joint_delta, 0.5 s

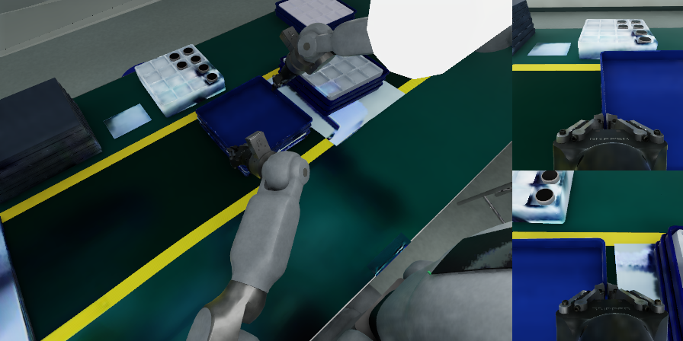R joints 19 62 -90 52 126 -31 19, 748 -278 77, 49 1 -87, 2 -100 0, 6. L joints 37 -74 28 -87 -66 21 -62, 624 6 76, 82 1 -58, 1 -100 0, 6. Camera 185 235 760, 41 -31 -86, -61 -79 0

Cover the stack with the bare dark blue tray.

R501498499506502510506520 L500496499501501499496520
